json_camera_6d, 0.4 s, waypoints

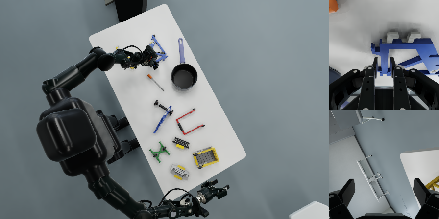R 328 415 1291, 83 -31 47, -51 -6 86, 88. L -57 -327 1553, 41 -15 90, -54 -83 11, 27. Camera 1512, 0 -14 -99
{"right": {"position": [0.328, 0.415, 1.291], "rotation": [0.238, 0.948, 0.211, -0.513, -0.062, 0.856], "gripper": 0.088}, "left": {"position": [-0.057, -0.327, 1.553], "rotation": [-0.732, 0.535, 0.423, -0.543, -0.832, 0.112], "gripper": 0.027}}

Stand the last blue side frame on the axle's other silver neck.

{"right": {"position": [0.328, 0.415, 1.290], "rotation": [0.238, 0.948, 0.212, -0.512, -0.063, 0.857], "gripper": 0.088}, "left": {"position": [-0.055, -0.326, 1.560], "rotation": [-0.729, 0.539, 0.422, -0.545, -0.830, 0.118], "gripper": 0.000}}
